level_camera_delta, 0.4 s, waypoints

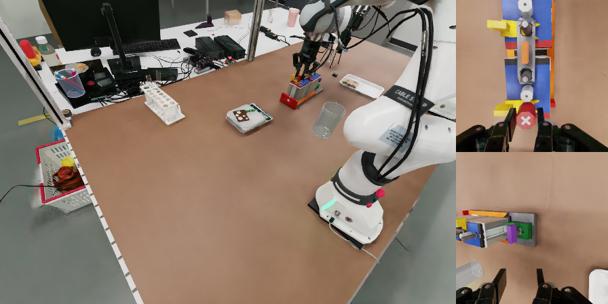R 665 465 1221, -32 84 -43, 63 53 57, 41. L 398 509 978, -1 100 -1, 70 0 -72, 30. Camera 672, 6 75 66, 100 -8 0

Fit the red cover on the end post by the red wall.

R565561533543499503501 L500455497500502500500
